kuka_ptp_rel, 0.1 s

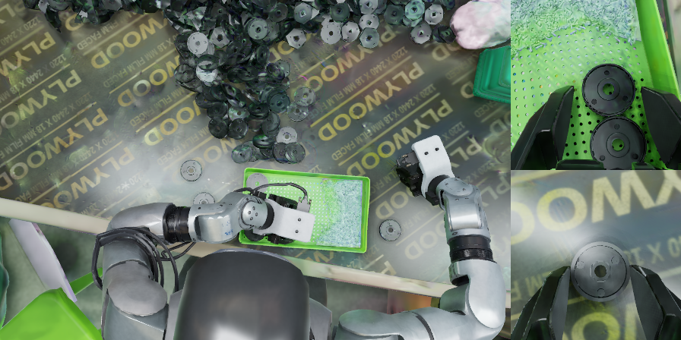R joints -30 -64 31 21 44 30 32, 279 -297 13, 43 21 -88, 44 -90 0, 42. L joints -45 27 -65 -26 -13 60 -31, 139 -75 32, -9 -63 -77, -99 15 -1, 51. Camera 147 18 878, 10 0 -99, 11 -99 2

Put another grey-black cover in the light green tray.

R: PTP_REL {A1 2.27, A2 -2.82, A3 -2.02, A4 -7.59, A5 3.71, A6 3.35, A7 -3.65}
R: GRIP(28.3)
L: PTP_REL {A1 -0.92, A2 0.08, A3 1.78, A4 -2.98, A5 -1.21, A6 3.70, A7 -0.37}
L: GRIP(49.2)
